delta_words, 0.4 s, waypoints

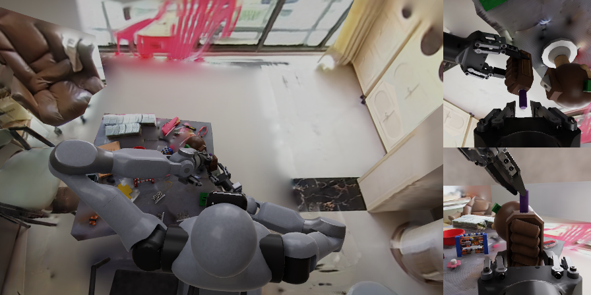R -41 1171 603, -54 17 83, 84 1 54, 58. L -50 1066 597, 30 77 56, -89 1 46, 25. Camera 1291, 1 86 52, 100 -1 0

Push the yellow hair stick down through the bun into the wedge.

R right 0 tipaway 0 close 14 L right 5 down 12 away 9 tipaway 0 open 1
